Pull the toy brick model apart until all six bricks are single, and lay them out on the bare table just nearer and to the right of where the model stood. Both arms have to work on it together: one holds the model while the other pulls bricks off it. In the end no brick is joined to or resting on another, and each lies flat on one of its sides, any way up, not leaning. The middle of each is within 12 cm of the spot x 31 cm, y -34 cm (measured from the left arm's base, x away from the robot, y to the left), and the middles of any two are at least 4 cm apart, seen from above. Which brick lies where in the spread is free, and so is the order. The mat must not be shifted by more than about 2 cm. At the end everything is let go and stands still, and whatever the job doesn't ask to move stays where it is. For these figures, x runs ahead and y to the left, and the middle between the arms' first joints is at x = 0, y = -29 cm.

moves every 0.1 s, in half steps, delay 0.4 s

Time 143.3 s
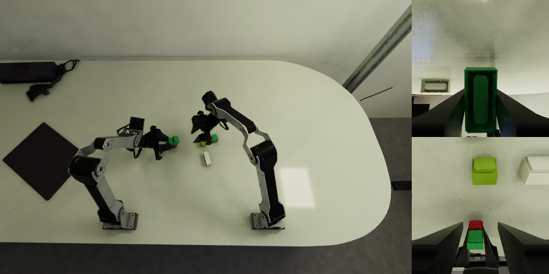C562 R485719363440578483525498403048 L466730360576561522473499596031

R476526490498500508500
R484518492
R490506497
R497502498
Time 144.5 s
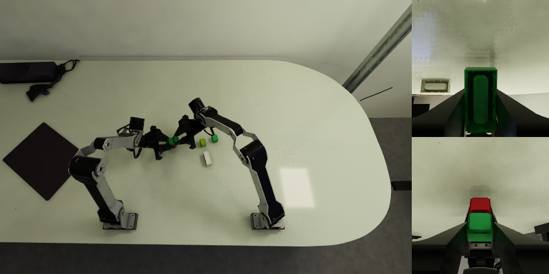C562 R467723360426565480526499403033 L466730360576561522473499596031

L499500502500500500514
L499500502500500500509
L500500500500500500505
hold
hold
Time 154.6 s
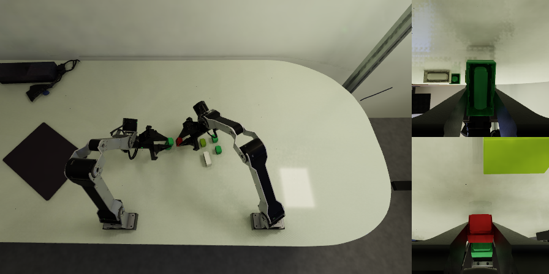C562 R471730362426564481524498403031 L463726359581554524473499596032

R528486489500498496490 L509500496497500510490
R553474478502498489490 L516502493493500519490
R587472464503502483490 L532496489491502530490
R610478457505502480490 L541492490492502537490
R623492448504502479490 L554488488492502544490
R622502445504502479490 L558488486489502549490
R623504444502502478490 L563488485488506551490
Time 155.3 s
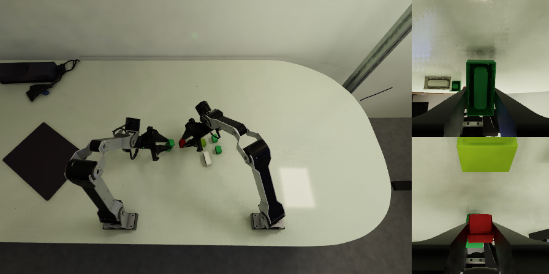C562 R477727358429568480526499404031 L464728358574563522472500596032

R621502443502502478490 L564490487488506551490
R599520453503504480490 L562500486486504550490
R577538462503504483490 L562506486485504552490
R548552475501500487490 L557522488485502552490
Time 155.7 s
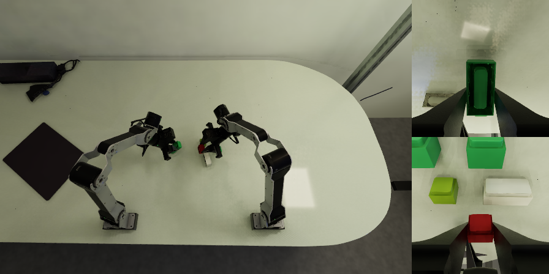C562 R500725349440578483526500403031 L472728355548586516470499596032

R523552488500500488490 L555534491485502552490
R508538498501502494490 L540540496485502547490
R504528498 L531542500487504541490
R503516499498500499519 L520536503493502524490
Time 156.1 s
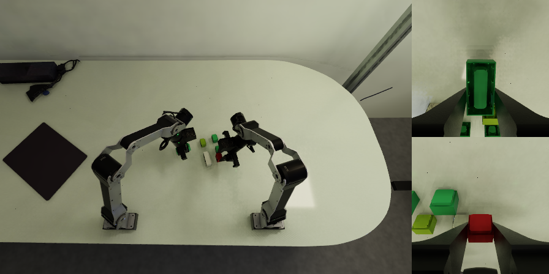C562 R518729341450586486525499403031 L482728352514599506471498596032

R502508501498500499519 L514528504498500508490
R502504501500502500512 L504514500499500502517
L502504501500500500517
L500502500500500500512
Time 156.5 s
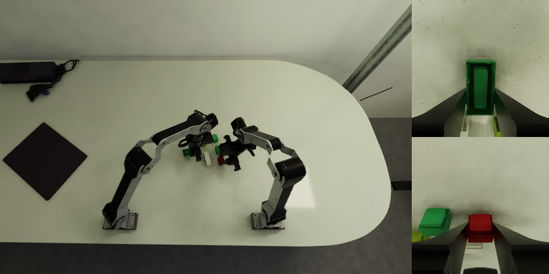C562 R520735341453587487525499403033 L488734351484599498473498596032

hold
hold
hold
hold
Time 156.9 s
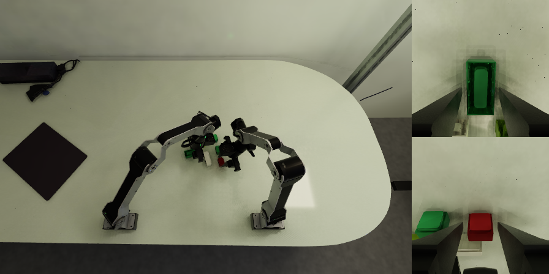C562 R521736340453587486525498403047 L489737351482598497473498596046

hold
hold
hold
hold
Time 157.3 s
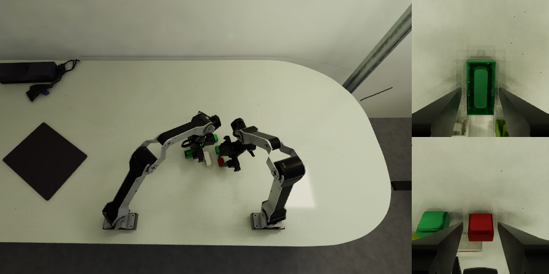C562 R521736340453587487525498403047 L489737351482598497473498596047

R500476500 L500474500
R500452500 L498446499
R515426498 L473422495505500484500
R528410496 L450408490511500467500
R549416488 L413414482512498461500
R563426482 L392430477512496461500
R566438477 L394448471511496467500
R560444478 L403456471511496470500
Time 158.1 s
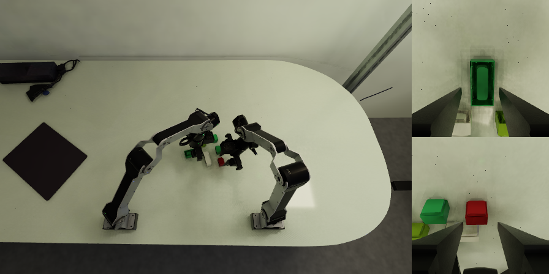C562 R523727339454587485525497403047 L487728350488599498475499597047

R547458484 L426466479508498475500
R536468487 L442474484507498481500
R519482493 L469484493505498489500
R507490500 L487494494
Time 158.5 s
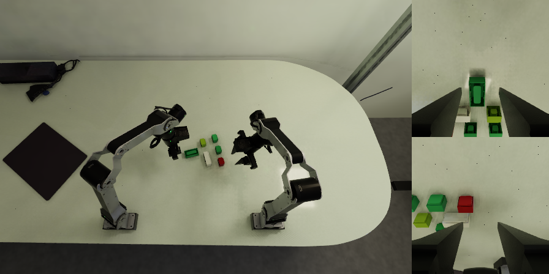C562 R534714335453587486525498403047 L470716347513599505474499597047

R502496501
hold
hold
hold
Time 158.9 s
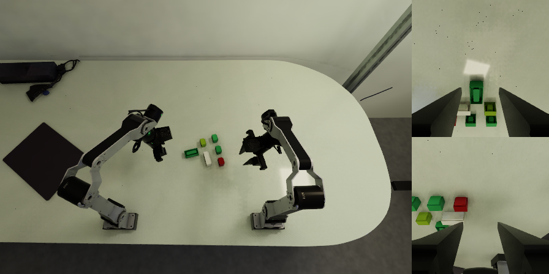C562 R540709333453587487524498403047 L460712345524597509472498596047

hold
hold
hold
hold
hold
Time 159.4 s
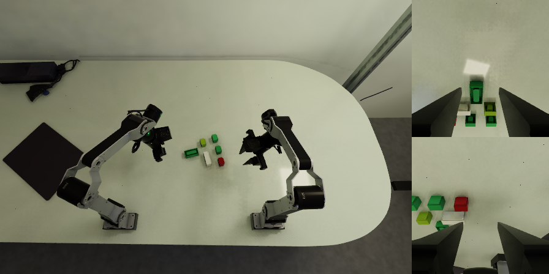C562 R540709333453587487524498403047 L460712345524597509472498596047

hold
hold
hold
hold
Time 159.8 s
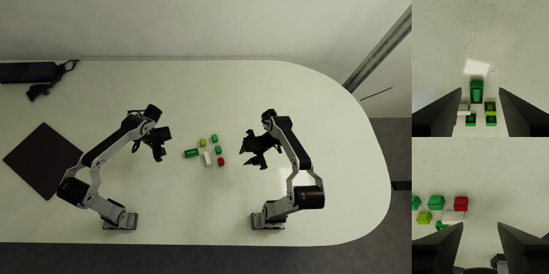C562 R540708333453587487524498403047 L460712344524597509472498596047

hold
hold
hold
hold
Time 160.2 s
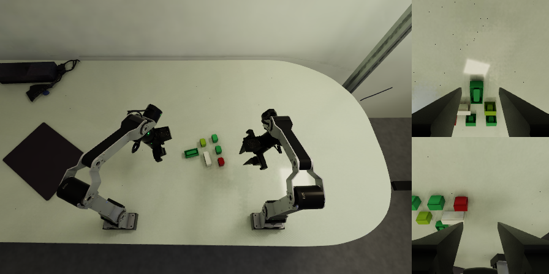C562 R540708333453587487524498403047 L460712344524597509472498596047

hold
hold
hold
hold
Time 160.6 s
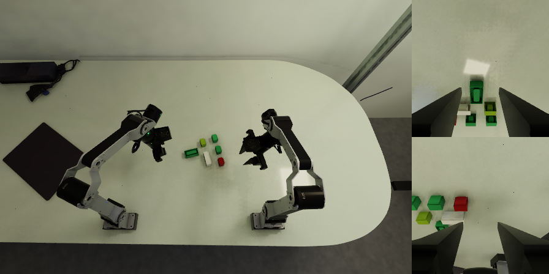C562 R540708333453587487524498403047 L460712344524597509472498596047

done
